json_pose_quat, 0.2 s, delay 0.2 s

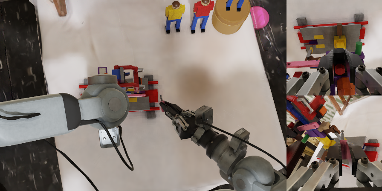R 359 -91 153, 80 51 -31, 29 -80 -53, 12. L 388 45 189, 26 -5 -97, 19 98 0, 16. Camera 107 33 1359, 23 -6 -97, -25 -97 0
{"right": {"position": [0.359, -0.091, 0.153], "rotation": [0.320, -0.810, 0.013, -0.491], "gripper": 0.012}, "left": {"position": [0.388, 0.045, 0.189], "rotation": [0.132, 0.095, 0.987, -0.011], "gripper": 0.016}}

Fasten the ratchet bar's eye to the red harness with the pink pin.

{"right": {"position": [0.359, -0.091, 0.152], "rotation": [0.319, -0.811, 0.013, -0.491], "gripper": 0.000}, "left": {"position": [0.393, 0.044, 0.189], "rotation": [0.136, 0.091, 0.986, -0.006], "gripper": 0.000}}
